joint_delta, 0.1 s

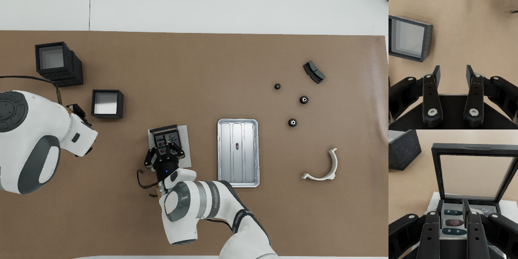R joints 55 30 -8 -112 -121 149 147, 519 100 26, 83 25 -49, 29 -96 -1, 28. L joints -5 -3 -11 -125 1 126 63, 526 297 151, 3 1 -100, -97 -23 -3, 44. Camera 427 7 886, 15 -3 -99, 0 -100 3

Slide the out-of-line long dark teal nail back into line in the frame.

R500480505478487484501472 L500500500500500500500499
